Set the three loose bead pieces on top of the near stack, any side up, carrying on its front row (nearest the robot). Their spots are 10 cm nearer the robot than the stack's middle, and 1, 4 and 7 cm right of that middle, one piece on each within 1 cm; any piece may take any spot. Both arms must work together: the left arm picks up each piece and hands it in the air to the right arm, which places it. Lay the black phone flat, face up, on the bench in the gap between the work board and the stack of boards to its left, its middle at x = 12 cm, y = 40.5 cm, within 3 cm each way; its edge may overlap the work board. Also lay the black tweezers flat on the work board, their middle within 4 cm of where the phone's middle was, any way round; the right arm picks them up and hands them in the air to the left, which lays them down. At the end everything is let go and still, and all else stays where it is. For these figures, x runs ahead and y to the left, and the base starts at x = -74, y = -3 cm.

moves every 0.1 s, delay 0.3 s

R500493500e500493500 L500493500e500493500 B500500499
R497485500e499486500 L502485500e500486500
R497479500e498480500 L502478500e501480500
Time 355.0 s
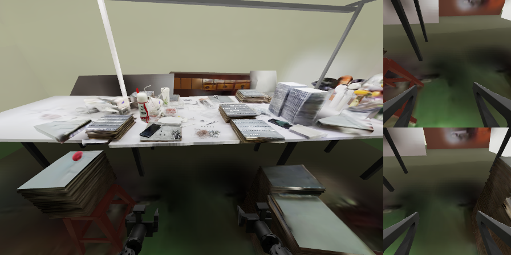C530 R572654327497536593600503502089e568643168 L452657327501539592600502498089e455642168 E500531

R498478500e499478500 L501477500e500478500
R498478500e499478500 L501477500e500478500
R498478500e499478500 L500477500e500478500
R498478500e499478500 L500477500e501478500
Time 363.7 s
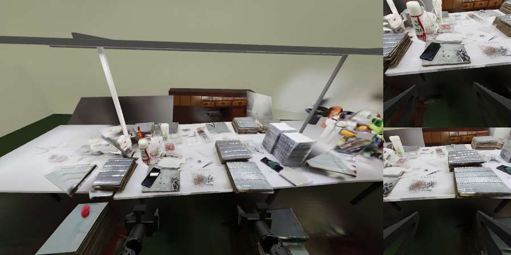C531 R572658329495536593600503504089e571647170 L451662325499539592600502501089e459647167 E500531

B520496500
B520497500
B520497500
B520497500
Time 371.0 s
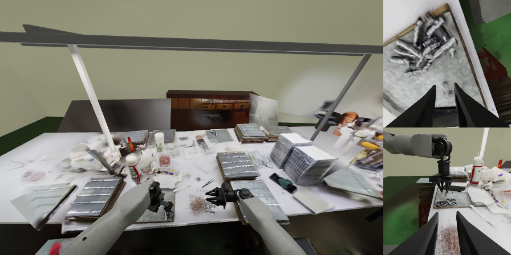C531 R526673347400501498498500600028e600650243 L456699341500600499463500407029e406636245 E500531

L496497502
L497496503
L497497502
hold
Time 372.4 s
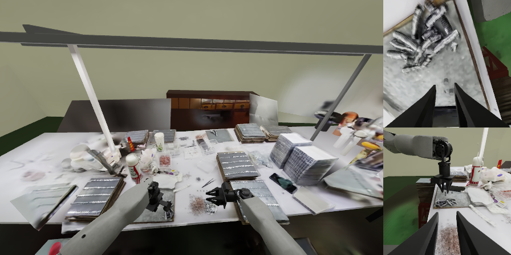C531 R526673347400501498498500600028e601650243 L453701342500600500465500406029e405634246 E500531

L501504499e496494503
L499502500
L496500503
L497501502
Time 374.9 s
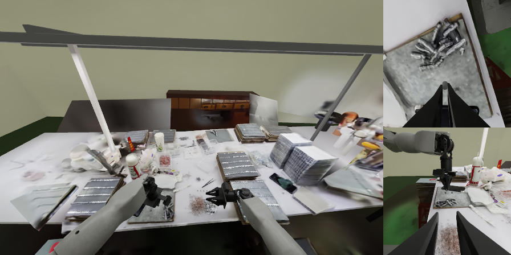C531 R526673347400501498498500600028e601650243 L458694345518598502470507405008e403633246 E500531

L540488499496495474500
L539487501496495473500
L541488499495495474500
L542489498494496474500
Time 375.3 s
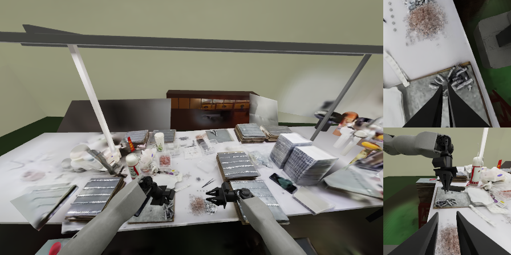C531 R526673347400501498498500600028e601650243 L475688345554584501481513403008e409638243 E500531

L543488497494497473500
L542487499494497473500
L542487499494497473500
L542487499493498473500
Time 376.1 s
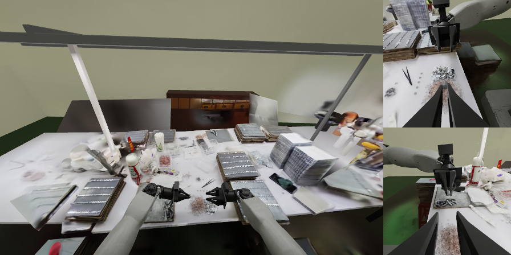C531 R526673347400501498498500600028e601650243 L506676347597523502500506400008e433650240 E500531

L523495500499500495500
L512497501
L506497502
L505498501
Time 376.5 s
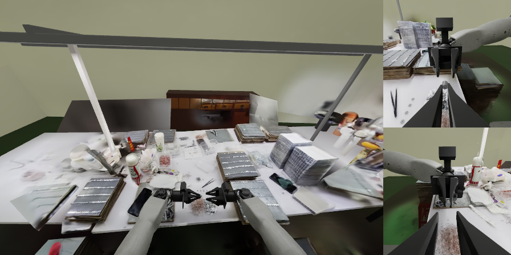C531 R526673347400501498498500600028e601650243 L520674347600501501501500400008e446653241 E500531

L505498501
L504498501
L503498500
L503499500
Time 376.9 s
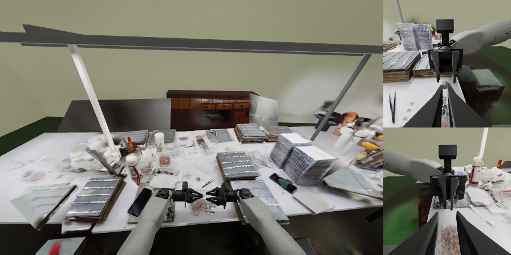C531 R526673347400501498498500600028e601650243 L522673347600500501501500400008e448653241 E500531

L502499500
L502498500
L501498500
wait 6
L503500500
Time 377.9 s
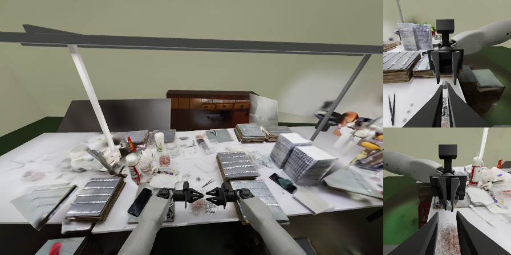C531 R526673347400501498498500600028e601650243 L523673347600500501501500400008e448653241 E500531

L505501499
L506501499
L505501499
L504501499
L503501499
L503500499
L502500499
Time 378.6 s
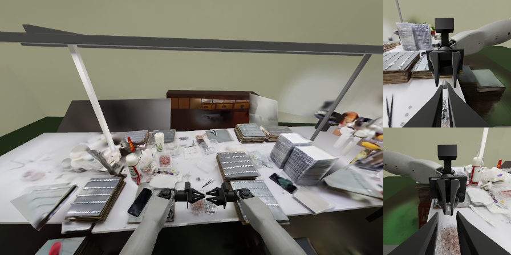C531 R526673347400501498498500600028e601650243 L525673347600500501501500400008e450653241 E500531

hold
hold
hold
hold
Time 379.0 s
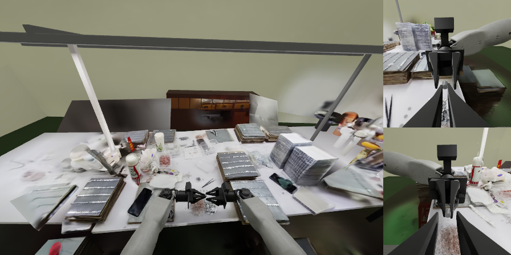C531 R526673347400501498498500600028e601650243 L526673347600500501501500400008e450654241 E500531

L499501500
L498501500
L498502500
L498501500
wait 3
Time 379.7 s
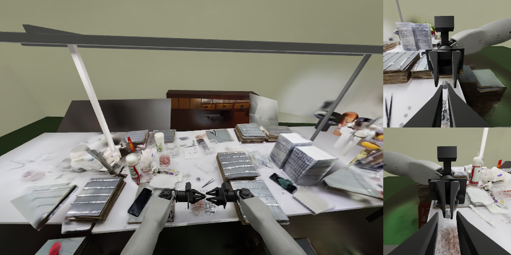C531 R526673347400501498498500600028e601650243 L526674347600500501501500400008e450654241 E500531

hold
R500499500500500500479
R500499500500500500479
R500499500500500500491
hold
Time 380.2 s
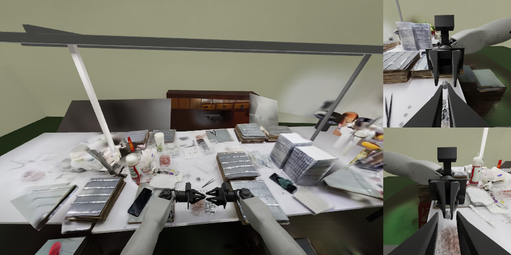C531 R526673347400501498498500600022e601650243 L526674347600500502502500400008e450654241 E500531

hold
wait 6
L500499500500500500521
L500499500500500500521
L500498500500500500513
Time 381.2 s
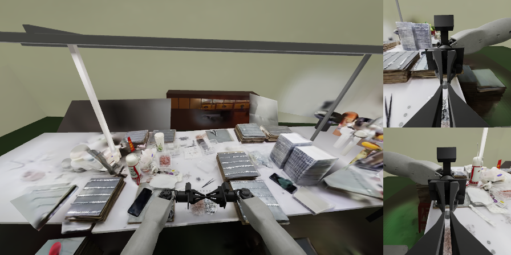C531 R527673347400501498498500600008e601650243 L526675347600500501501500400008e450654241 E500531

hold
hold
hold
hold
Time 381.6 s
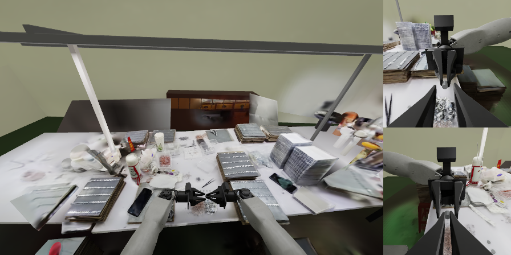C531 R527673347400501498498500600008e601650243 L526675347600500501501500400028e450654241 E500531

R507498500 L493499500
R514498500 L486499500
R529501497500500492500 L472503499500500508500
R539504495500500484500 L461506500500499516500
R546504493501500476500 L454509499500499523500
R547504492501500473500 L455510498500500526500
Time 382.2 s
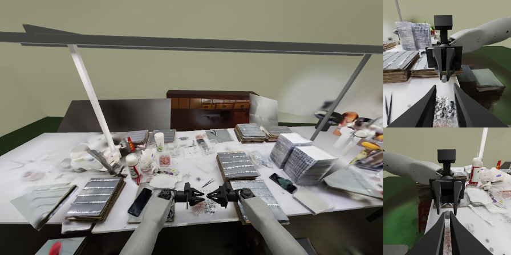C531 R530673347400502498498500600008e603649243 L524675346600502501501500400028e448653241 E500531

R546503490500500473500 L456510497500501527500
R545504490500500473500 L457509498501500527500
R544505489500500473500 L456507500501500527500
R544505489500500473500 L455505501501500526500
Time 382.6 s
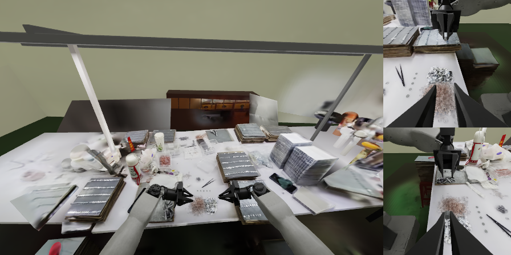C531 R547674346406533499499500600008e619643241 L507680346594533501502499400028e433650240 E500531

R544504490500500473500 L455505501501500526500
R546503491500500473500 L455506500501500527500
R545501492500500473500 L456506500501500527500
R545499493501499473500 L456505501501500526500
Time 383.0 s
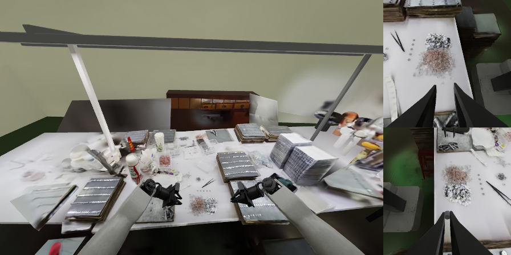C531 R564677342425566499499500600008e635634238 L490685344575566501502499400028e418644240 E500531

R545499493501499473500 L456504501500500526500
R545499493500500473500 L456503501500500526500
R545501493500500473500 L455504502501500526500
R546503494501500474500 L454506503502500526500
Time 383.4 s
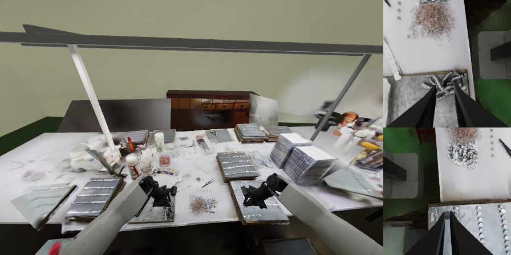C531 R582680339456590499499500600008e646624238 L473689343545589500502499400028e407637243 E500531

R539509495501500480500 L460511503501500521500
R532514496500500486500 L468514502500500515500
R520516498500500493500 L479513502500499507500
R512515500 L486513500
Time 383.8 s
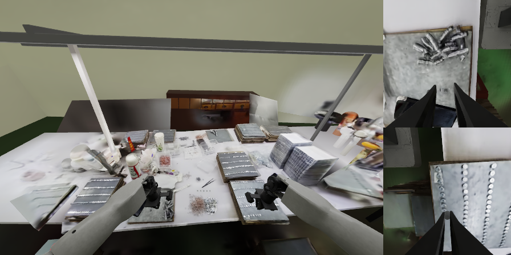C531 R600682336491600500499500600008e653616239 L456694342510600500501500400028e400630246 E500531

R506510500 L492509500
R503507498 L495507499
R501505498 L497505498e497496501
R501504499 L498503499e497495501
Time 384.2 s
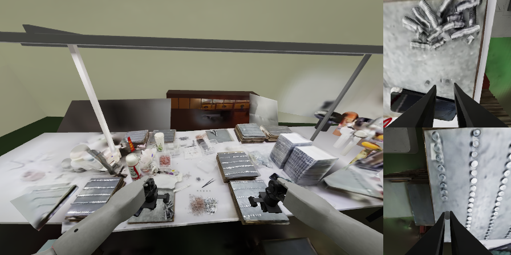C531 R608687335501600500498500600008e654614239 L449698343500600500501500400028e399629247 E500531

R501503499 L497502499
R500503499 L496500502
R500502499 L497498502
L498498502
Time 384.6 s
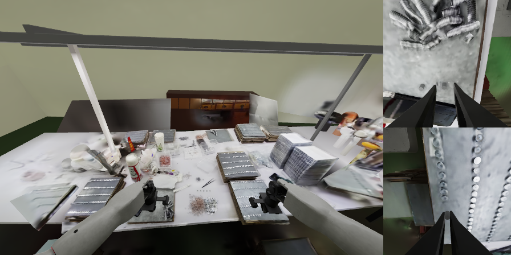C531 R609689335501600500498500600008e654614239 L448701341500600499501499400028e399629247 E500531

L499498502
L499498501
L499498501
L499498501
L499498501
L499498501
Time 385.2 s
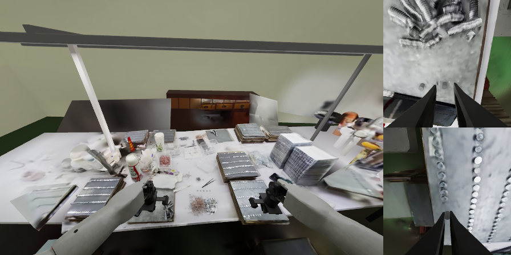C531 R609690335501600500498500600008e654615239 L447702342500600499501499400028e399629247 E500531

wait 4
R502503499 L499501500
R503506498 L498503500
R504507497 L497504499
R502504498 L498503499
R502503499 L499503499
R502502499 L498503499
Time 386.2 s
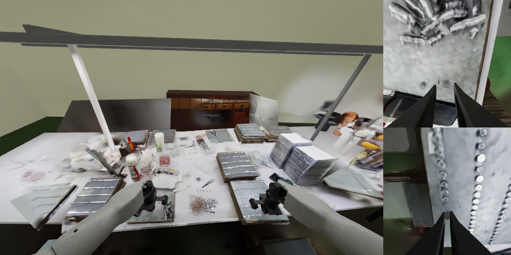C531 R610692335501600500498500600008e654615238 L446702343500600500502500400028e398629247 E500531

R502503499 L498503499
R502503499 L499504498
L499504498
R500500499 L500503497
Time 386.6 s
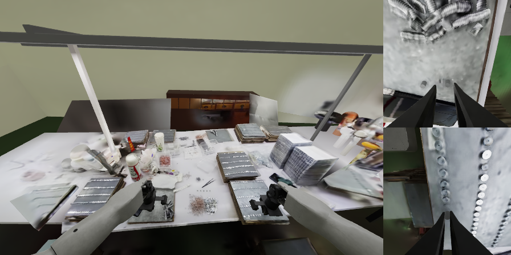C531 R610693335501600500498500600008e654615238 L445703343500600500502500400028e398629247 E500531

L501502497
L502501498
L502501498
L501500498
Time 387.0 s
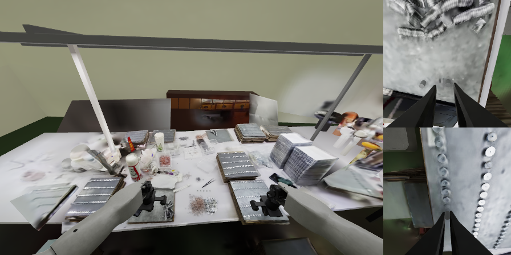C531 R611694334501600500498500600008e654615237 L444704343500600500502500400028e398629247 E500531

hold
hold
hold
hold
L501500500
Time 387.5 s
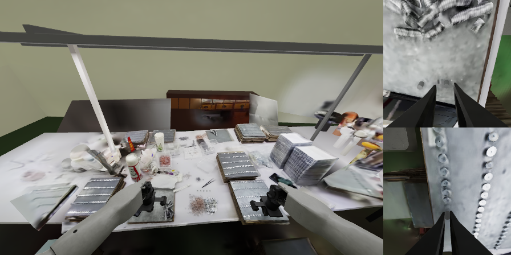C531 R611694334501600500498500600008e654616237 L444704342500600500502500400028e399629247 E500531

L502500499
L502500499
L502500498
L502500499
L502500499
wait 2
R500499500500500500521 L501499500500500500479
R500499500500500500521 L501499500500500500479
R500499500500500500513 L500499500500500500491
hold
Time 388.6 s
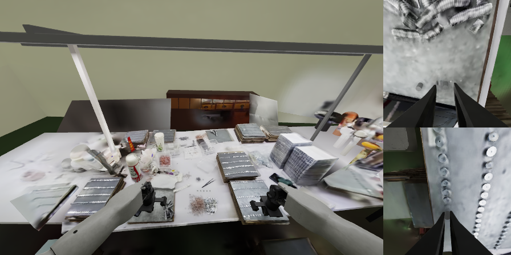C531 R611694334501600500498500600012e654616237 L445705342500600500502500400022e399629246 E500531

hold
hold
hold
R500494500 L500494500
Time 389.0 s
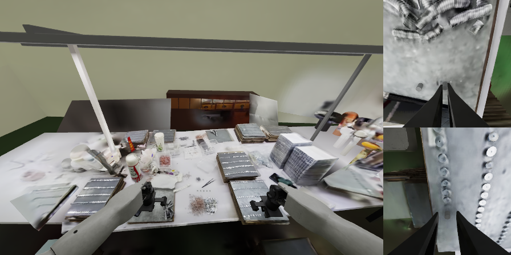C531 R611694334501600500498500600028e654615237 L445705342500600500502500400008e399629246 E500531

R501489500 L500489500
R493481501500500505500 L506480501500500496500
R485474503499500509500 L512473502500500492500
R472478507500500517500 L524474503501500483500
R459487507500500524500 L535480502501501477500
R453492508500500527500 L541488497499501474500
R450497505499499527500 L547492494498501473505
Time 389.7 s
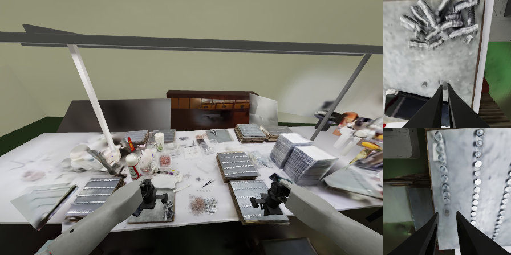C531 R606688335491600500499500600028e654615237 L450697343510600500502500400006e398629246 E500531

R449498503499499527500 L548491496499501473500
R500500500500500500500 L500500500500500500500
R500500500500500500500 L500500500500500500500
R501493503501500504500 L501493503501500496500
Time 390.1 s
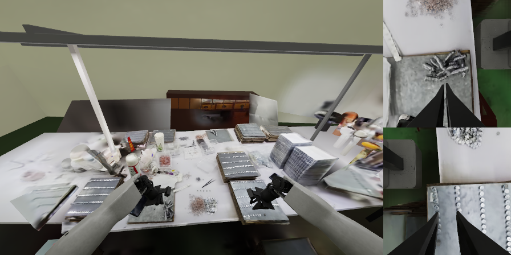C531 R588682339455589500498499600028e650620237 L466690344546589501501501400003e401633243 E500531

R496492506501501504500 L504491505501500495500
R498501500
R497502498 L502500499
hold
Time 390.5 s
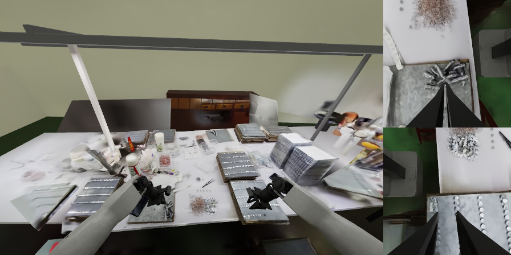C531 R587681340450587501499499600028e648623237 L468689344550586502502501400004e403635242 E500531

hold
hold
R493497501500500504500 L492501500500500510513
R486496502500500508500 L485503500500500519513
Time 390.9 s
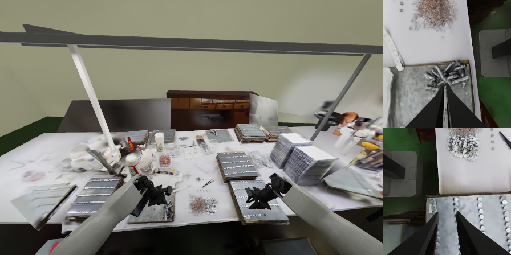C531 R586682339450587500498499600028e647623237 L469689344550586501501501400004e403635242 E500531

R472496503499500515500 L481502501500500524519
R465495505499500520500 L478498506502500525513
R457495506500500523500 L475501508502500524507
R453495505499500525500 L475506506501500522500
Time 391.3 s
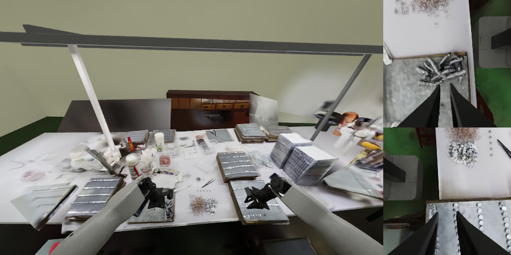C531 R582681340444583500498499600028e645625237 L466694342534594498501498400018e403633244 E500531

R452494505499500525500 L481509504501499513500
R453494506499499525500 L487510504501499505500
R453493506499499526500 L490507502
R453493508499500526500 L494506499
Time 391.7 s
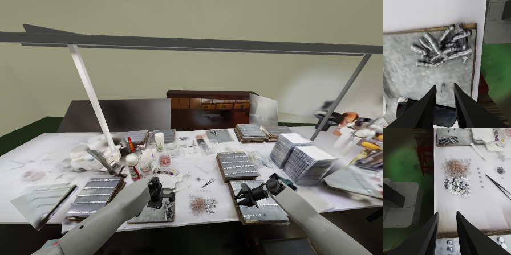C531 R566678343420561500499498600028e635633238 L458696343503600500500500400028e401629250 E500531

R452491508500500525500 L496504499
R452491508500500525500 L496504500
R458491508500500521500 L497503499
R464493507499500516500 L497502499
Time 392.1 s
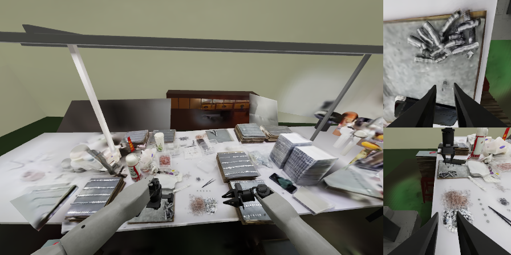C531 R548677344404529498498500600028e620643240 L455699344500600500501500400028e401629251 E500531

R474494504500500508500 L498501499
R483496503500500503500
R492496502
R494496502 L498500500
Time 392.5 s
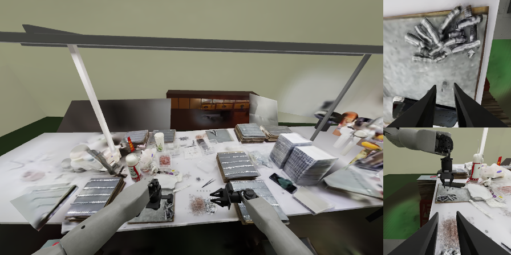C531 R531675346400503498498501600028e605649243 L454700344500600500501500400028e401629250 E500531

R495497502
R497499502 Le497495503
R497498502 Le497495503
R497497502 L498499500
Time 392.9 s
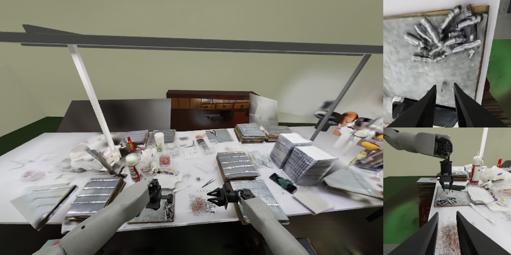C531 R528674346400501498498501600028e603649243 L454700343500600500501500400028e401629250 E500531

R499497501 L499497503
R500498501 L500497502
L501498501
hold
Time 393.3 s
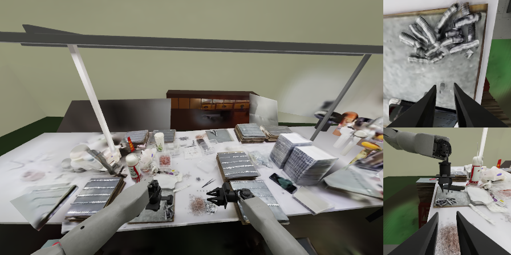C531 R527674347400501498498501600028e602649244 L454701343500600500501500400028e400629250 E500531

R500498501
R500498501
hold
hold
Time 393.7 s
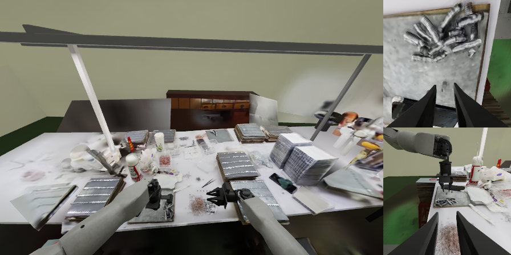C531 R527674347400501498498501600028e602649244 L454700344500600500501500400028e400628250 E500531

L497502500
L495506500
L495505500
L496505500
L496505500
L496505499
L498505498
L499505498
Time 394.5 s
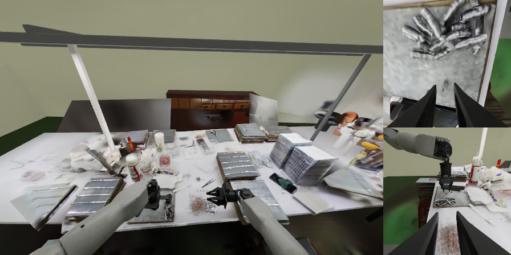C531 R527674347400501498498501600028e602649244 L452702344500600501501501400028e400628250 E500531

L498504499
L499503498
L500503498
L501501499
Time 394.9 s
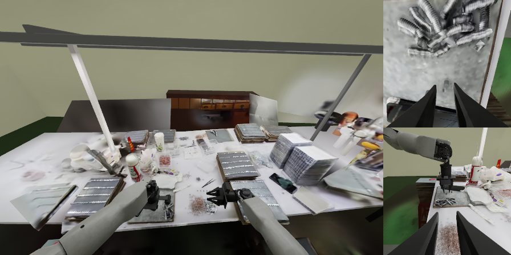C531 R527674347400501498498501600028e602649244 L450704344499600500501500400028e400629250 E500531

hold
hold
L502500499
hold
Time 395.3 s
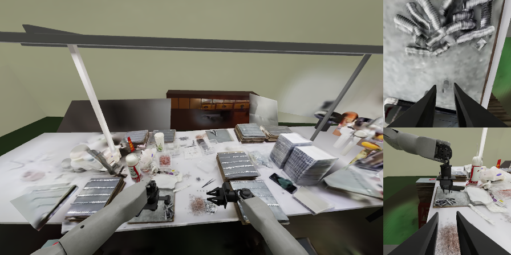C531 R527674347400501498498501600028e602649244 L450704344499600500501500400028e400629250 E500531

L501501498
L502501499
L502501499
L502500499
L502500499
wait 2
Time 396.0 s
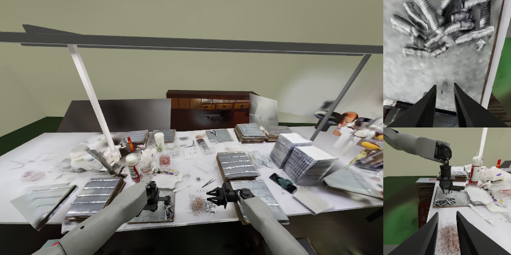C531 R527674347400501498498501600028e602649244 L450705344500600500501500400028e400629250 E500531

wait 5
L500498500
L500497500
L500498500499500500479
L499498500499500501479
L500497501500500500491
L500498501
hold
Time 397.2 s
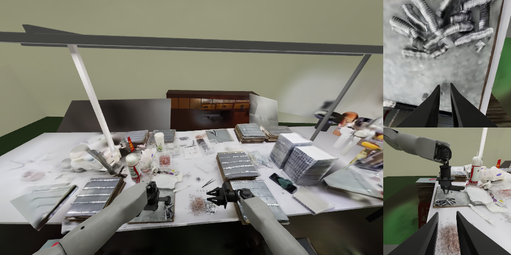C531 R527674347400501498498501600028e602649244 L450705344500600500501500400012e401629250 E500531

hold
L499493500
L500489500
L505481501500499496500
L511472502501499492500
L523474503501500483500
L533481500500500476500
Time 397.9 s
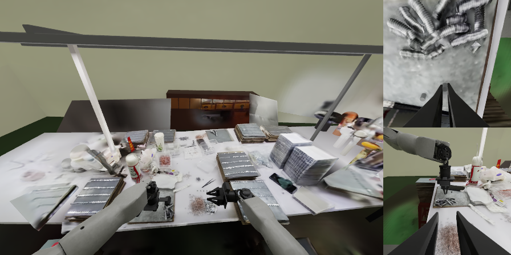C531 R527674347400501498498501600028e602649244 L451704343501600499501499400008e400629249 E500531

L538489496499500474500
L542494492498501474500
L544493493499501473500
L542490496499500473500
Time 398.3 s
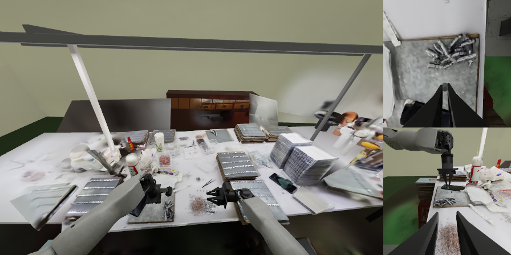C531 R527674347400501498498501600028e602649244 L461691347527596502503501400008e400630248 E500531

L540489498499500474500
L541489499500500474500
L542488498500500473500
L542488497499500473500
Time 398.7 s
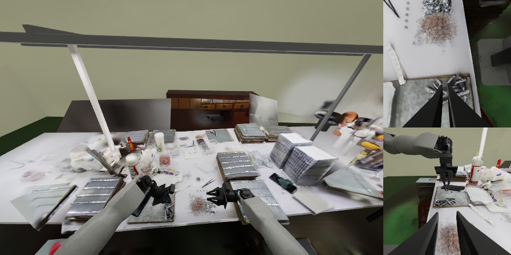C531 R527674347400501498498501600028e602649244 L478687345562579501501500400008e407637243 E500531

L542489498499500473500
L542488499499500473500
L543487499499500473500
L543486499499500473500
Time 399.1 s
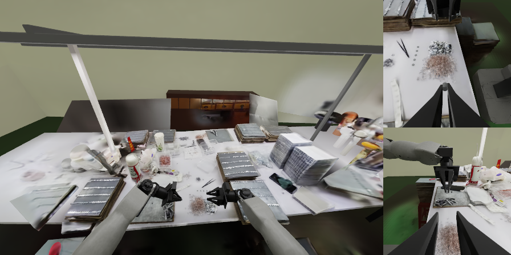C531 R527674347400501498498501600028e602649244 L493681346587550502502501400008e418644241 E500531

L542488499499500477500
L539491499500500482500
L530494499500500489500
L521496501500500495500
